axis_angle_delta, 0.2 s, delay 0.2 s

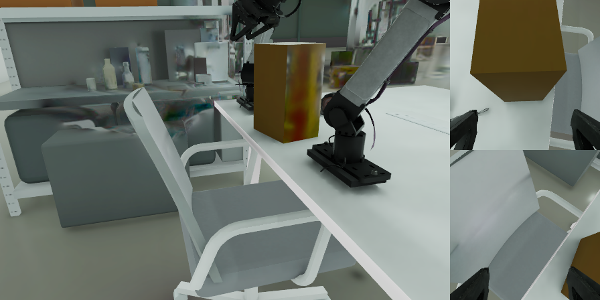R -178 -120 296, -41 53 -74, 78 63 2, 59. L -47 134 327, 12 -71 -69, -99 -17 0, 72. Camera -401 -880 302, 21 91 -36, 97 -23 -3

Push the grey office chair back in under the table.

right position: -6.6 1.4 -0.6; rotation: 0.11 0.24 0.96 16.4; gripper: 6.7
left position: 0.2 0.3 0.0; rotation: -0.01 0.90 0.43 0.4; gripper: 7.2
